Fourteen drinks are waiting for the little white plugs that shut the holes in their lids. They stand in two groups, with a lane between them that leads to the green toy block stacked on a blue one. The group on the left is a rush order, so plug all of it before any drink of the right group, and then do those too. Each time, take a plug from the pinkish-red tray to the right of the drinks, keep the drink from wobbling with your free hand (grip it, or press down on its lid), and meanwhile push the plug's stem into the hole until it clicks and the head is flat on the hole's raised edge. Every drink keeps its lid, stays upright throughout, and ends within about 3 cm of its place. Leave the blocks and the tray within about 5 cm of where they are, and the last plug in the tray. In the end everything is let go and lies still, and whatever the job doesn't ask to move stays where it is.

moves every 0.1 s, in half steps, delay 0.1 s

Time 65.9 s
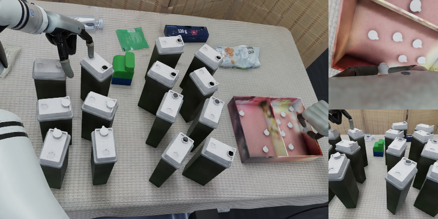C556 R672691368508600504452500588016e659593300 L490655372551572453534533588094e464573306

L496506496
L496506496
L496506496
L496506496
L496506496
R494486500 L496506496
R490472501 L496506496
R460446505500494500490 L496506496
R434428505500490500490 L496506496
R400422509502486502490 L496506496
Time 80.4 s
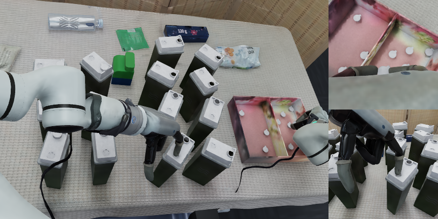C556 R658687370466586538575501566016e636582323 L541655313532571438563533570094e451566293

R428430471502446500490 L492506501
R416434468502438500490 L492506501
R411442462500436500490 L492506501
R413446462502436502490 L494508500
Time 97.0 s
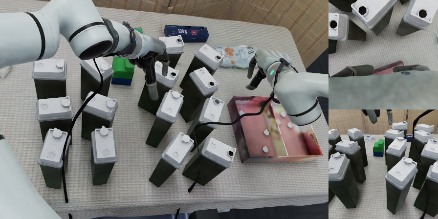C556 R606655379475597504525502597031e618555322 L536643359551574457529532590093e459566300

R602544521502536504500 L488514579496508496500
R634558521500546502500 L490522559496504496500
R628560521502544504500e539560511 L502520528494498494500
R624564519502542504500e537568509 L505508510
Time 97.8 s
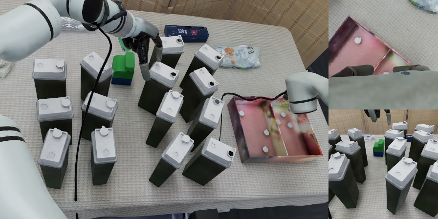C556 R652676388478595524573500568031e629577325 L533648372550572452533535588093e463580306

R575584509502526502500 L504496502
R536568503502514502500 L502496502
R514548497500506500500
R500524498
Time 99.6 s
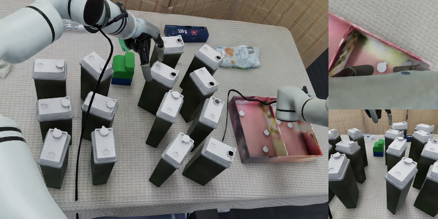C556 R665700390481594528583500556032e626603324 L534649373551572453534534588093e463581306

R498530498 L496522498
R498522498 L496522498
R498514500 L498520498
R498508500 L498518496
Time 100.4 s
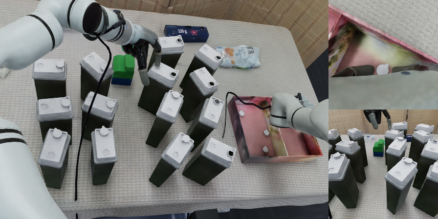C556 R665706390481594528583500556023e623611322 L534653373551572453534534588093e463584306

R498498502500502500489 L500504496
R496500502500500500490 L500504496
R498500500500500500494 L498504498
R500500500500500500494
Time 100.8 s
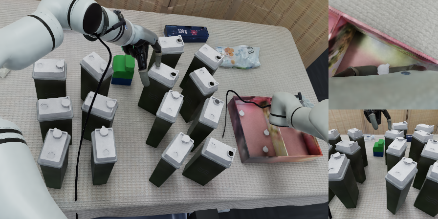C556 R665706390481594528583500555016e623611322 L534654373551572452534534588093e463584306

R500490500500500500494 L500504500
R502480500 L500508500
R504454504 L498508498
R504436504 L496508498
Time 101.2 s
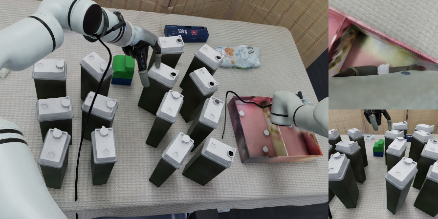C556 R664704389480594528583501555016e624608323 L534654373551572452534534588093e463585307

R504428504 L494508498
R504432502 L494508498
R504460502 L494508496
R502484504 L496508496
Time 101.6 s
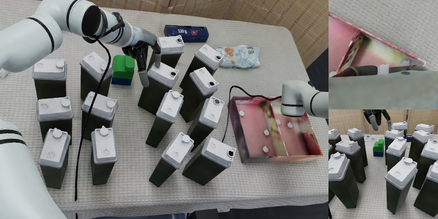C556 R665692390481594528583500556016e628595325 L534654373551572453534534588093e463585306

L496508496
L494508496
L494508498
L494508498
L494506496
L496506496
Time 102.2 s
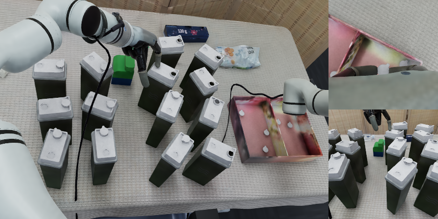C556 R665691390481594528583500555016e628594326 L534654373552572453534533588093e462585306

L494508496
L494508498
L494506498
R498488498 L496506496
R494474498 L496506496
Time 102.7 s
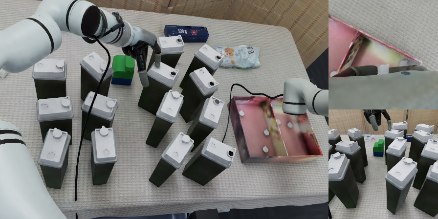C556 R665690390481594528583500556016e628593326 L534654373552572453534533588093e462585306

R468448500502492500490 L496506496
R442430498502486500490 L496506496
R414424496500480498490 L496506496
R395426495500478500490 L494506496
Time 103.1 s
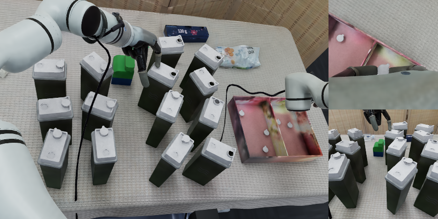C556 R656680389479594527579501561016e628582326 L534654373552572453534534588093e462585306

R381432494500476500490 L494506498
R381434494500476500490 L494506498
R379438492500474500490 L496506496
R379440492502474500490e472460496 L496506496
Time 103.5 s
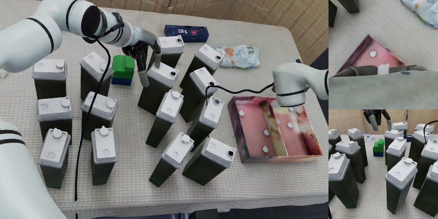C556 R632667387474594522568501574016e622569326 L534654373552572453534533588093e462585306

R377444491500476500490e468470498 L496506496
R375448489500476500490 L496506496
R371452491502476502490 L496506496
R373456489502476500490 L496506498
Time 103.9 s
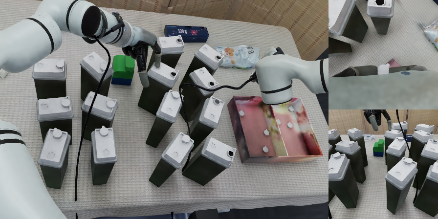C556 R606655385471594517553501585016e614562326 L534654373552572453534534588093e462585306

R371464485500474500490 L494506498
R365472483500474500490 L496506496
R365480483500476500490 L496506496
R365484483500476500490 L496506496
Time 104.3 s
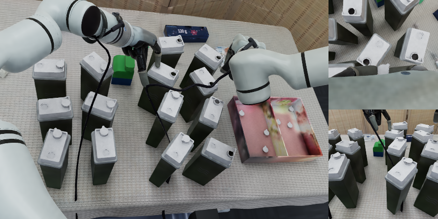C556 R579648382468594512537501593016e602559325 L534654373552572453534534588093e462585306

R372496483500478500490e438522500 L494506498
R379508484502478502490e440532500 L494506498
R415528488500486502490 L496506498
R451540491500492500490 L496506496
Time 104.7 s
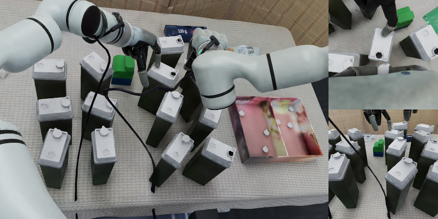C556 R554648379466594507522500598016e590563325 L534654373551572453534533588093e462585306

R482538495 L496506496
R496528498 L496506496
R502518502 L496506496
R504518502 L496506496
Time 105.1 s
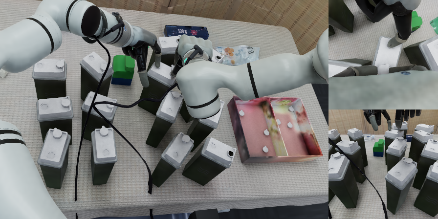C556 R550654379466594507519500598016e585567325 L534654373552572453534534588093e462585306

R502516500 L496506496
R502514500 L496506498
R502514502 L494506498
R502514500 L496506496
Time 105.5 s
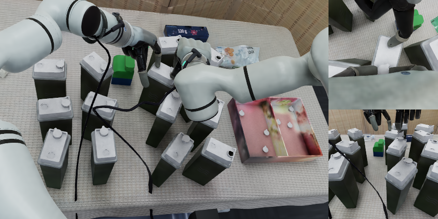C556 R550656379466594507520500598016e585569326 L534654373551572453534534588093e462585306

R500514496 L496506496
R498514494 L496506496
R500512494 L496506496
R500510494 L496506496
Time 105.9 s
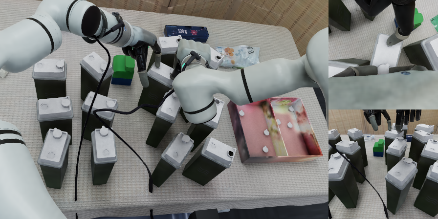C556 R550657379467594508520499598016e584570326 L534655373551572453534534588093e462585306

R498506496 L496506496
R498506496 L496506496
R498506496 L496506496
R498506496 L496506498
R498506496 L496506498
R498504496 L496506496
R500502498498498500525 L498506496
R500498500498498500525 L498506496
R498498500498500500515 L496506496
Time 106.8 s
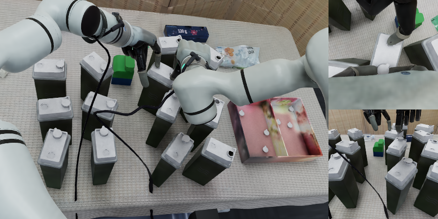C556 R550657379467594507519499598023e584570326 L534654373552572453534534588093e462585306

R500500498498500500505 L496506498
R500492498 L496506498
R500486498 L496506496
R518468499500504498500 L496506496
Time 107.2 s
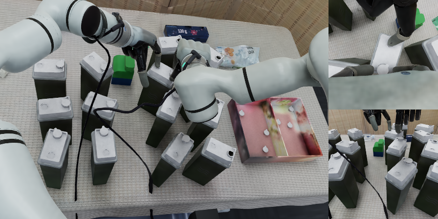C556 R550657378467594506519501598031e585569326 L534655373551572453534534588093e462585306

R536452501500506498500 L496506498
R580456502500512494500 L498498498
R618470498499518492500 L502492500
R642488498497520488500 L504468506500500500500
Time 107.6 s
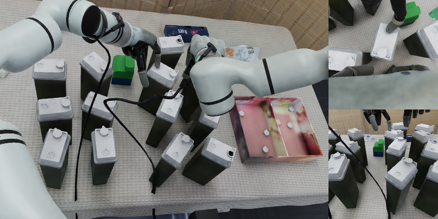C556 R560650377469595506524502597031e592563325 L534654373551572453534534588093e463584306

R646496500497520488500 L507446512502496500500
R646508500497522488500 L521432549504478498500
R644516502497522488500e572508503 L536436578504466498500
R640526502497520488500e570518503 L538470590504464502500
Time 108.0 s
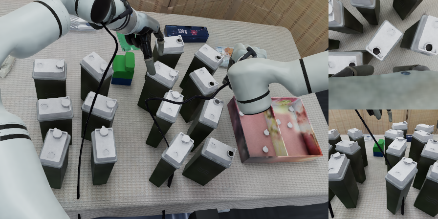C556 R589651376478597507537502593031e605560326 L536645379557571458523535591093e467578308

R640532502497520490500 L536498590504464502500
R639540504495520490500 L526522556502476502500
R639542504495522488500 L516528529500490502500
R635546507497522488500 L507516512
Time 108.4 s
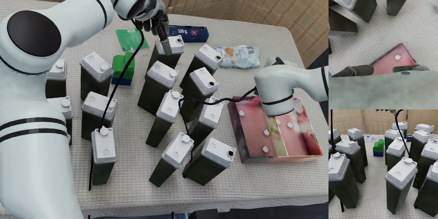C556 R616659377485599506550502587031e618564326 L541646393564572472503534594093e480576313

R635552507495520488500 L506502504
R633558505493520490500 L506494502
R631560505495520490500 L506494502
R627566503495520490500 L506494502
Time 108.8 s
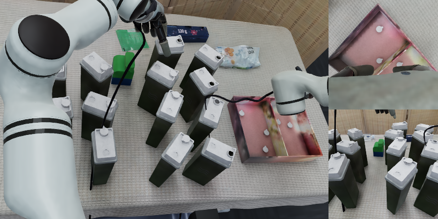C556 R643670378493600504562501579031e626573326 L541648394564572472502535594093e482577314

R623570503493520490500 L506494502
R602574503495516492500 L506494502
R580578502498512494500e511590491 L504496502
R544562499496506496500e505572492 L502496502
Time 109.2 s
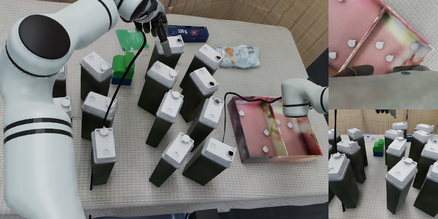C556 R665685379499600501571500571031e630586326 L542647394564572472502535594093e482577314

R518544499 L502498500
R504520504
R506504500
R506496500
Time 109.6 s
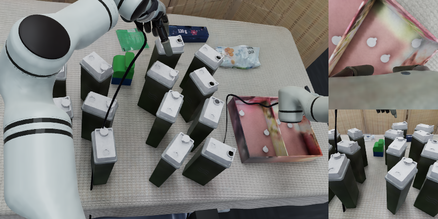C556 R668693379499600499572501570031e630596324 L542647394564571472502534594093e482577314

R506496500
R506496502
R506494502
R504496500
R504498500
hold
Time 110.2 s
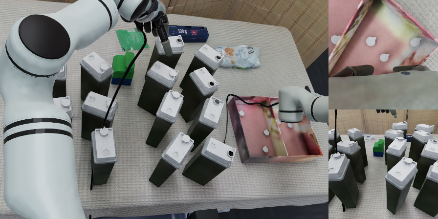C556 R669692379500600499572501569031e630596324 L542647394564572472502534594093e482577314

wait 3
R500510502 L500502500
R500522500 L500506500
R498540496 L500512500
R496550496 L500518500
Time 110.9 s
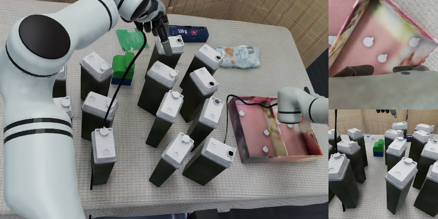C556 R669695380500600500572500569031e629599324 L542647394564572473502534594093e482577314

R496548496 L498522500
R496546496 L494522500
R498534496 L496520500
R496526496 L496518500
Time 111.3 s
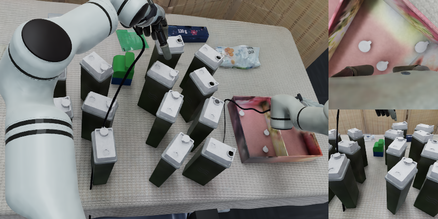C556 R669703380500600500572500569031e626607323 L543651394564572472502534594093e482579314

R498516498 L498516500
R498512498 L496514502
R498508496500500500491 L496508502
R496506496500500500491 L496504500
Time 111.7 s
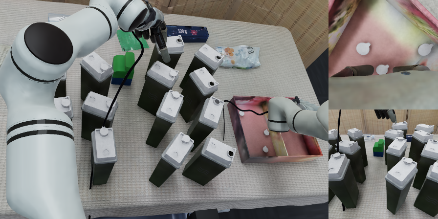C556 R669705380500600500572500569031e625610322 L543653394564572472502534594093e483581314

R498504496500500500482
R498504496500500500483
R498502498498500500489
R498502498498500500490
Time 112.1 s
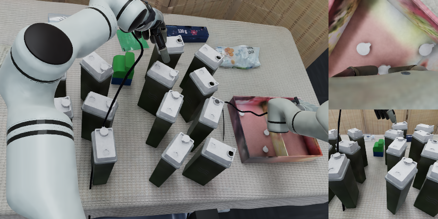C556 R669706379500600500572500569016e625610322 L543654394564572472502534594093e483581314

R496502500500500502495
R496502500500500502495
R498492500500500500495 L500504500
R498484500 L500506500
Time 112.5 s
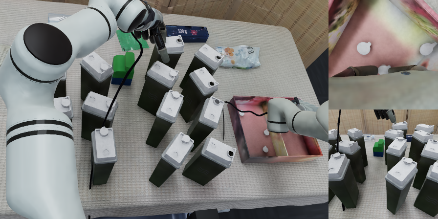C556 R669706379500600500572500569016e625609322 L542654394564572472502534594093e482581314

R502456502 L500508500
R504434502 L498508498
R506426506 L498508496
R504432504 L498508494
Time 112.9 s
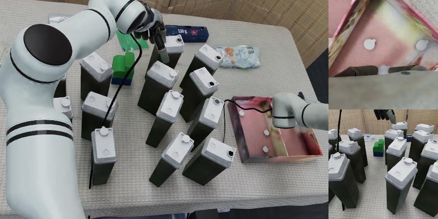C556 R669697379500600499572501569016e628601324 L542654394564572473502534594093e482582314

R502460502 L498506496
R504484502 L498506496
L498506496
L498506496
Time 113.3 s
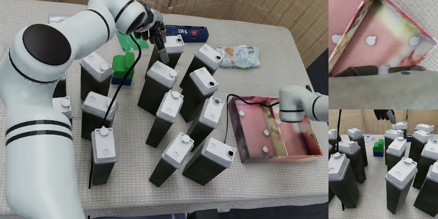C556 R669691379500600500572500569016e630594325 L542654394564572473502533594093e482582314

L498506496
L498506496
L498506496
L498506496
L498506496
R496486502 L498506496
R492472503 L498506496
R465446514500490500490 L498506496
R439432522500484500490 L498506496
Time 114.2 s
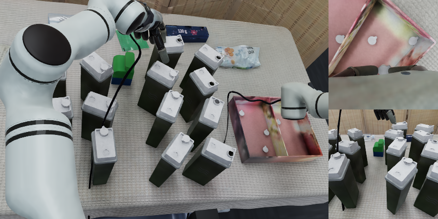C556 R667687379500600499572501570016e630590325 L542654394564572473502533594093e482582314

R410424534500476500490 L498506496
R394426535500472500490 L498506496
R382432538502470500490 L498506496
R380436538500470500490 L498506496
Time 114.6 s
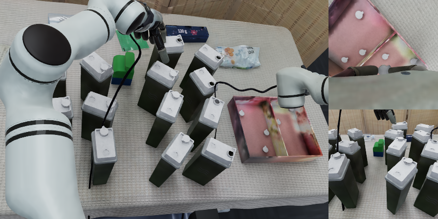C556 R649673385500600499559501581016e627578326 L542654394564572473502533594093e482582314

R378440539500470500490 L498506496
R378440539502470502490 L498506496
R376446537500470500490 L498506496
R374448537500470500490 L498506496
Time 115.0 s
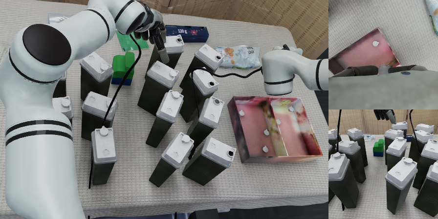C556 R624661393500600498540501592016e619570327 L542654394564572473502533594093e482582314

R370454537502470502490e462488503 L498506496
R368458535502470502490e462496503 L498506496
R366464535502470502490 L498506496
R364470534500470502490 L498506496
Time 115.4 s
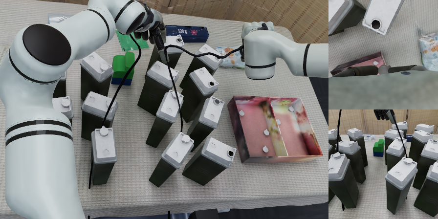C556 R598651400501600499519501598016e610567328 L542654394564572473502533594093e482582314

R364478532500470502490 L498506496
R362482532500470502490 L498506496
R368496527500470502490 L498506496
R371508525502472502490 L498506496
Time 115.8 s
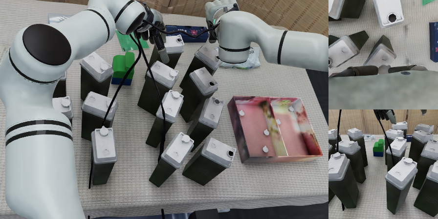C556 R571646407501600499497501600016e599569328 L542654394564572473502533594093e482582314

R411528514500482500490 L498506496
R444542508500490502490 L498506496
R480538503 L498506496
R494526500 L498506496
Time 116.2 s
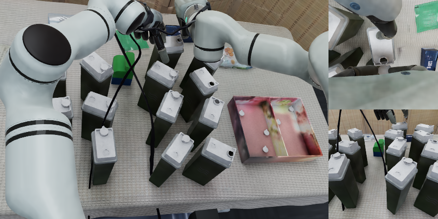C556 R555651410500600500486500599016e590575328 L542654394564572473502533594093e482582314

R502518500 L498506496
R502516500 L498506496
R502516500 L498506496
R502514500 L498506496
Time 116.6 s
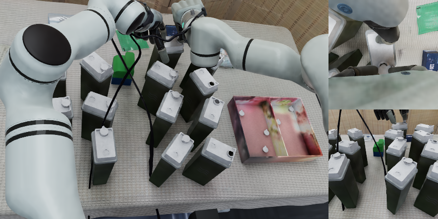C556 R555655410500600500485500599016e589578328 L542654394564572473502533594093e482582314

R500514500 L498506496
R500514500 L498506496
R500514498 L498506496
R500514494 L498506496
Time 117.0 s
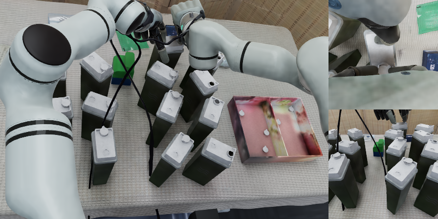C556 R555657410500600500486500599016e588579328 L542654394564572473502533594093e482582314

R500508494 L498506496
R500506496 L498506496
R500506496 L498506496
R500506496 L498506496
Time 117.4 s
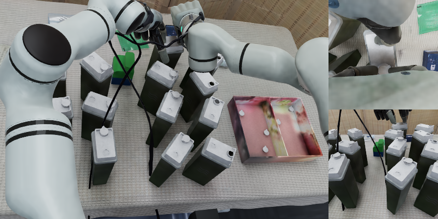C556 R555657410500600501485499599016e588580328 L542655394565571473502533594093e482582314

R500506496 L498506496
R500506496 L498506496
R500506496 L498506496
R500506496 L498506496
R500502498498500500525 L498506496
R500498500498500500525 L498506496
R500496500498500500514 L498506496
R500498498498500500506 L498506496
R500492500 L498506496
